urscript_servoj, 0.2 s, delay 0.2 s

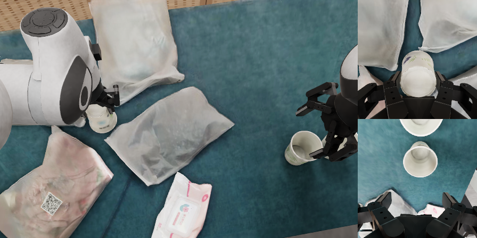R joints 2 -10 -20 -153 25 133 8, 379 -300 157, -1 38 -93, -100 -2 0, 85. L joints -10 22 0 -127 0 149 -57, 539 147 68, 0 -1 -100, 2 -100 1, 55. Camera 194 -3 783, 38 -6 -92, -15 -99 0
servoj([0.0382, -0.1737, -0.3449, -2.6674, 0.4339, 2.3274, 0.1451]) # right
rq_move(0) # right
servoj([-0.1814, 0.3766, -0.0052, -2.2227, -0.0036, 2.5958, -0.9877]) # left
rq_move(90) # left

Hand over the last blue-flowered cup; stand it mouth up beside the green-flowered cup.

servoj([0.0556, -0.1286, -0.4153, -2.5805, 0.6431, 2.1006, -0.0199]) # right
servoj([-0.1823, 0.3290, -0.0057, -2.2434, -0.0035, 2.5678, -0.9892]) # left
